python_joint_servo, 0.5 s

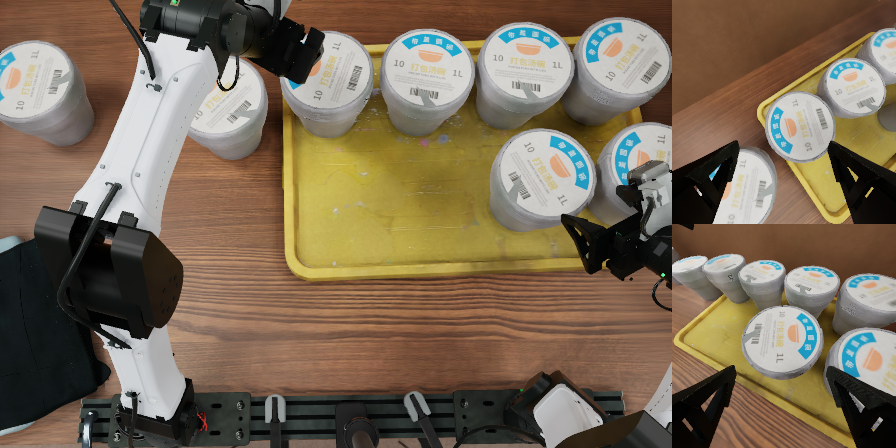R joints -44 67 48 -49 -52 -59, 260 -320 193, 72 41 -57, 45 -89 -7, 93. L joints -16 116 114 -53 13 14, 491 81 239, 48 -36 -80, -56 -83 4, 94. Camera 19 16 897, 30 1 -95, -1 -100 -1
right.servo_j([-0.768, 1.173, 0.841, -0.860, -0.906, -1.025])
right.gripper.move(0.093)
left.servo_j([-0.278, 2.022, 1.985, -0.926, 0.231, 0.253])
left.gripper.move(0.094)

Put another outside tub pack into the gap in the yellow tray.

right.servo_j([-0.768, 1.173, 0.841, -0.860, -0.906, -1.027])
left.servo_j([-0.174, 2.245, 2.220, -0.988, 0.062, 0.092])
left.gripper.move(0.093)
